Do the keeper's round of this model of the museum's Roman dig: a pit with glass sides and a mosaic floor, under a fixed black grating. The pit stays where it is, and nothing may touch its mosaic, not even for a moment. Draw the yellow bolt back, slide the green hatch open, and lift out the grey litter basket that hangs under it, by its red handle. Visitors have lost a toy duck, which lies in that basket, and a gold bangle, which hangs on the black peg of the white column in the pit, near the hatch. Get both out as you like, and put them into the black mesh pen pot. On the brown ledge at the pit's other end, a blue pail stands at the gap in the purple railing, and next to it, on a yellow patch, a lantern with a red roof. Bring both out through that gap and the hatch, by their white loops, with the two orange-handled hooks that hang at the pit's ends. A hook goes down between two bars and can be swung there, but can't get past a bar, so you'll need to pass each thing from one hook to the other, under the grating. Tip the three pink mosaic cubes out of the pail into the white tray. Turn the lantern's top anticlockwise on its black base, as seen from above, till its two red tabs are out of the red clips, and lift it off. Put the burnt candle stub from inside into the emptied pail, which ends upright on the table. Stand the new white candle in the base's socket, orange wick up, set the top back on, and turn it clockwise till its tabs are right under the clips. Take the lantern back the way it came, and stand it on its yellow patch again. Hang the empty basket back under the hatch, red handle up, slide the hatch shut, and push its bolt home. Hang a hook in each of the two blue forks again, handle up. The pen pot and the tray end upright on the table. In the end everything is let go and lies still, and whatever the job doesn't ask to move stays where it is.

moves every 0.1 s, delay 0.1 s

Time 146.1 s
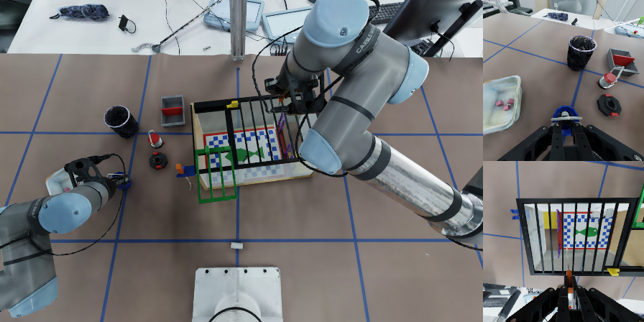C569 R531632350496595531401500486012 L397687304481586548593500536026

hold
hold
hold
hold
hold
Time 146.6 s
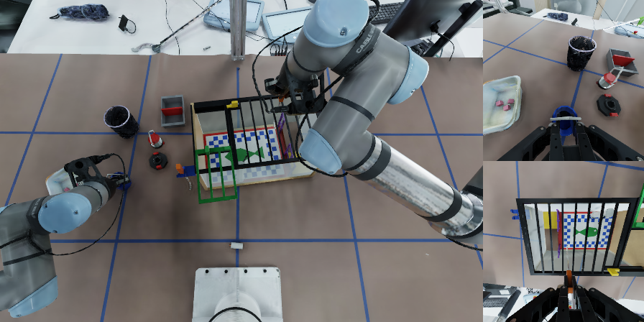C569 R531632350496595531401500486012 L397687304482586548593500536026

L502489493
L504478487
L508460477
L512447468
L522450462497495495500
L530458457493490491500
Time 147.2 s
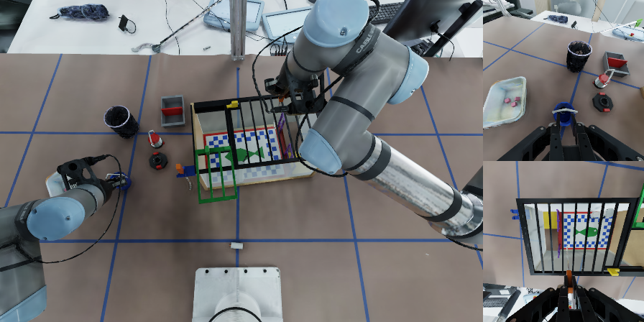C569 R531632350496595531401500486012 L399677298482586548593500536026

L547473449486480482500
L562484440480472474500
L576491432476465467500
L585493426473461463500
L591494424471459462500
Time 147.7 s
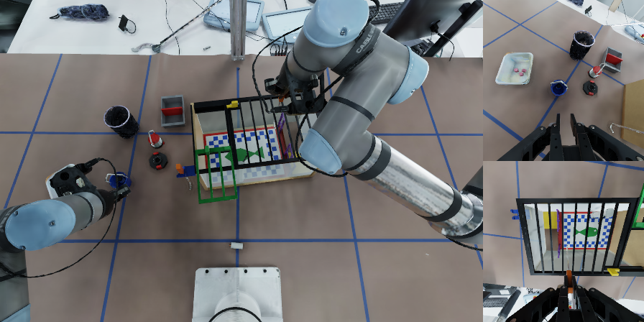C569 R531632350496595531401500486012 L413671284491595532582489556026

L594494424471459462500
L597498431472462464500
L599502437474464467500
L602508448477469471500
L605513457479472474500
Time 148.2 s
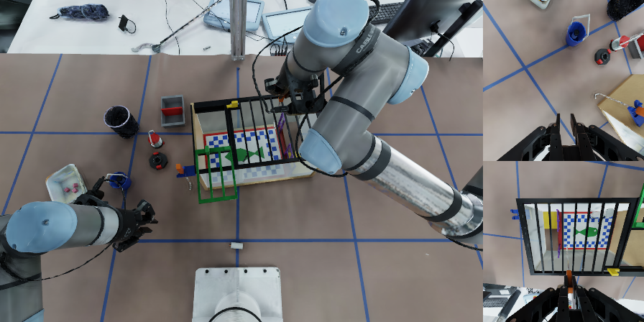C569 R531632350496595531401500486012 L442670263522597507546484587026

L608520468482477478500
L611525476485480481500
L612528482487482483500
L613529485488483484500
L599526488490486487500
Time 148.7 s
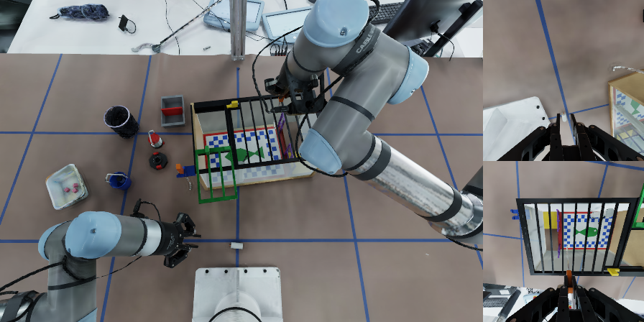C569 R531632350496595531401500486012 L474676254544590498520493598026

L585522490491488489500
L559516492494492492500
L537510495496495495500
L521506496498497497500
L510503498
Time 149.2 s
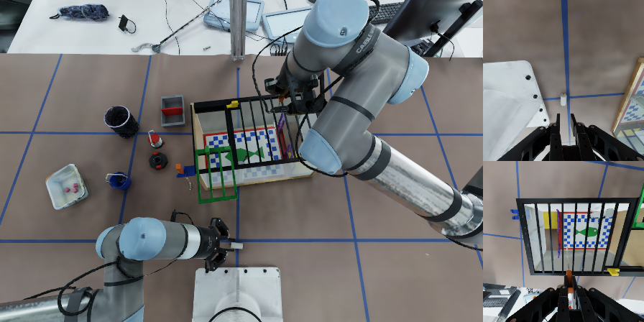C569 R531632350496595531401500486012 L496681251553585496509499600026

L505502498
L503502499
L502501499
L501501499
L501501499
L501501499
L501501499
L501501499
L501501499
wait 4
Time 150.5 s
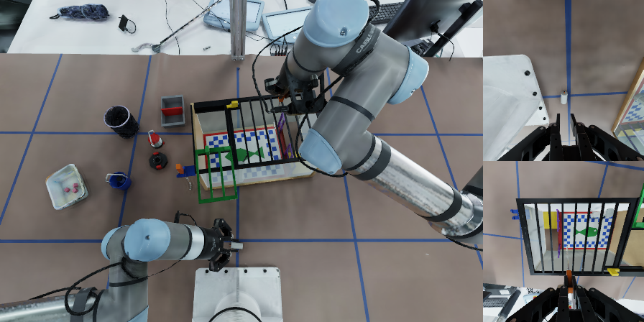C569 R531632350496595531401500486012 L498682251554584496508500600026

L498515500500500500513
L496529501500501500513
L496537501500501500513
L497540500500500500513
L498536500
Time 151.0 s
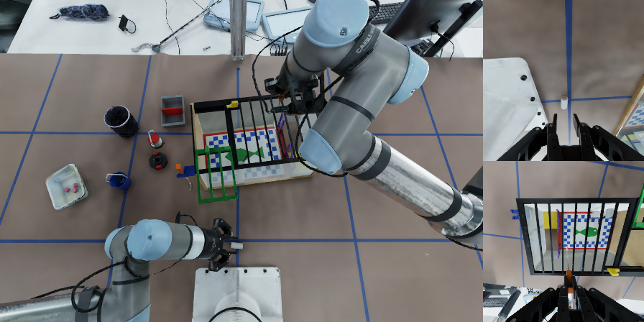C569 R531632350496595531401500486012 L498689251554584496508500600039

L499532500
L499525500
L499519500
L499512500
L500507500
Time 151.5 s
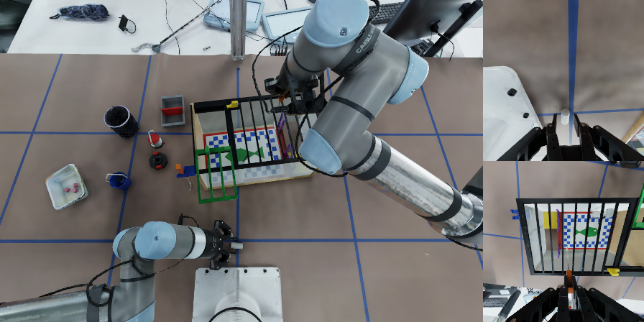C569 R531632350496595531401500486012 L498696251554584496508500600039

L500503500
hold
hold
hold
L500500500500501500462
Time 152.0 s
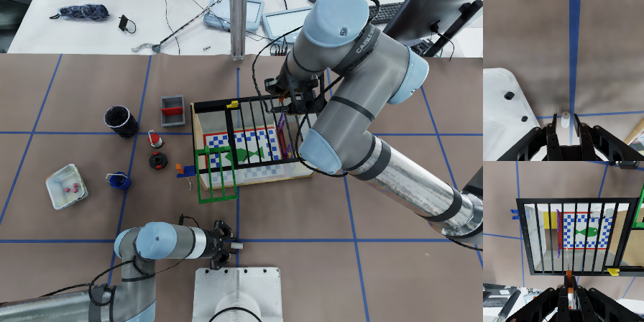C569 R531632350496595531401500486012 L498698251554584496508500600039

L500500500500501500462
L500500500500501500462
hold
L500500501500500500478
L499500502500500500483
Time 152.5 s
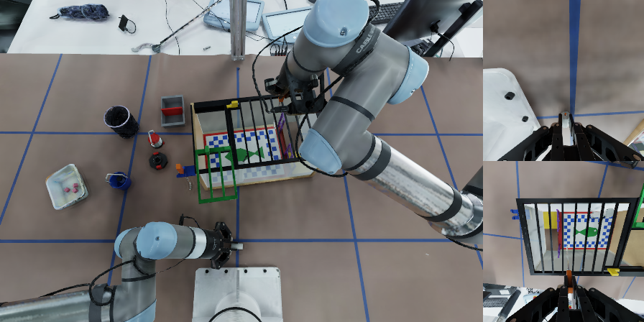C569 R531632350496595531401500486012 L498698250554584496508500600018

L499500502500500500483
L499500501500500500483
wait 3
L500487501
L500474501
L499453501
L498436501501500501490
L486435504504503504490
L475439506507506507490
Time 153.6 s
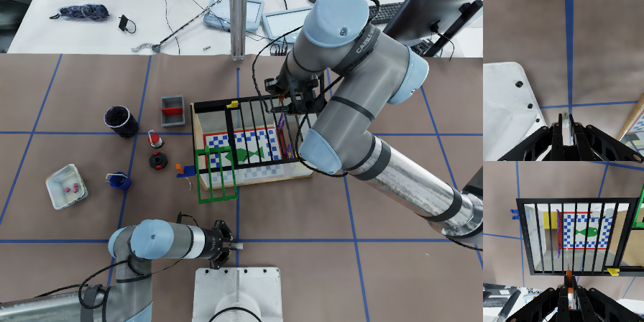C569 R531632350496595531401500486012 L497689251554584496509500600018

L454453512512511513490
L437466517516515517490
L416474522521519523490
L401479526525523527490
L393481530528525530490
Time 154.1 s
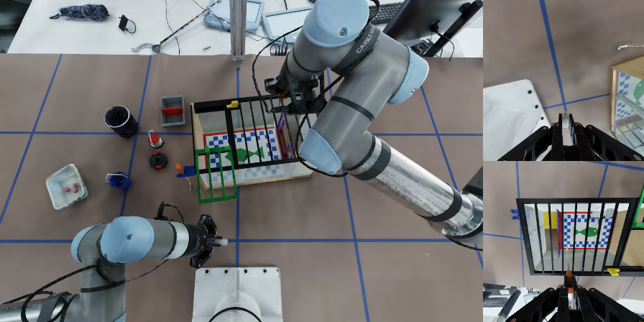C569 R531632350496595531401500486012 L483675255542591502521489597018

L390481533529527532490
L396485540530528533490
L404487548531529534490
L417493561532530535490
L427497572533531536490
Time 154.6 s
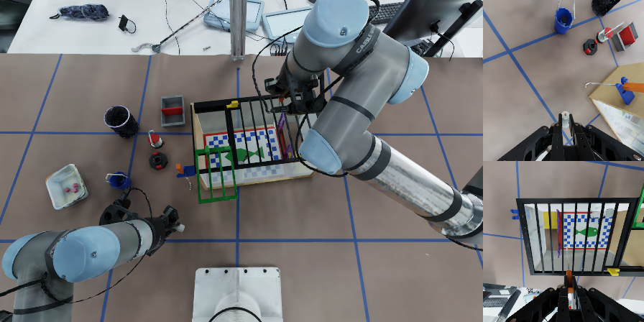C569 R531632350496595531401500486012 L449671268511596526556472578018

L442502586534532537490
L453506597535533538490
L460510605536533540490
L465512610537533540490
L470511605535531538490
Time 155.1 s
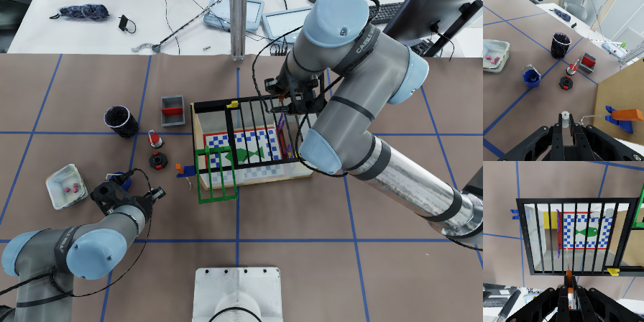C569 R531632350496595531401500486012 L435672292492583556585476547018

L473511599533529536490
L479515579526523528490
L483519561519517520490
L489529541511510512490
L493538528506505506490
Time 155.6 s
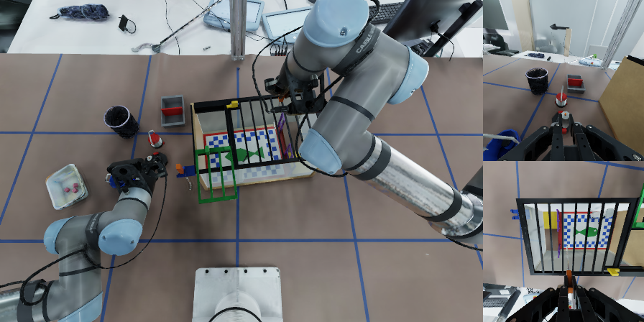C569 R531632350496595531401500486012 L427678320488556582599498515018

L496533517503502503490
L498524510
L499514505
L499507503
L500503501
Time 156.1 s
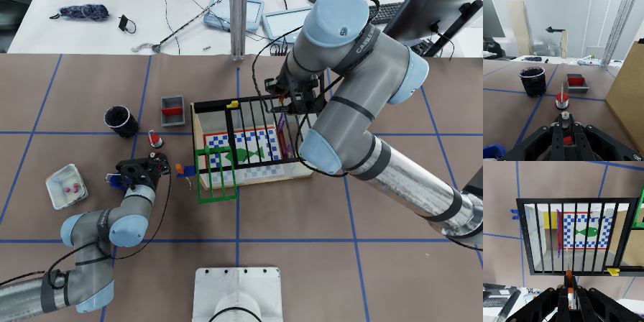C569 R531632350496595531401500486012 L426686324488554583599501513018

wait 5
L500499500
L500501500
hold
L500503500
L500504500
L500504500
L500505500
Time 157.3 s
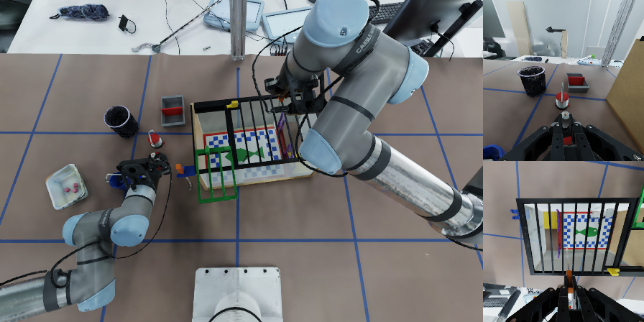C569 R531632350496595531401500486012 L426687325488554583599501513018

L501505499
L501505499
L501505499
L501505499
L501505499
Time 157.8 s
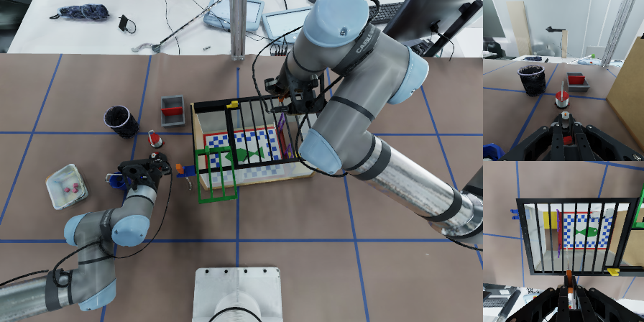C569 R531632350496595531401500486012 L426688325488554583599501514018

L500505499
L500505499
L500505499
L500505499
L500506499
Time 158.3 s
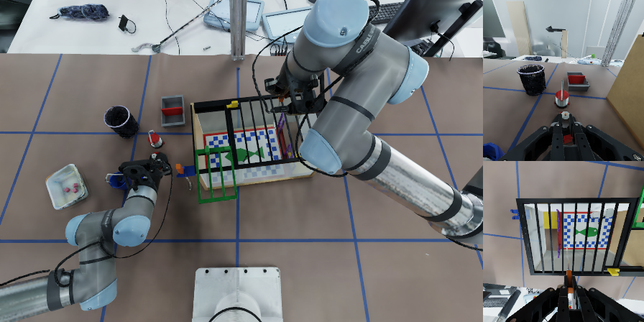C569 R531632350496595531401500486012 L426689325488554583599501514018

L501505499
L501505499
L501503499
L501502499
hold
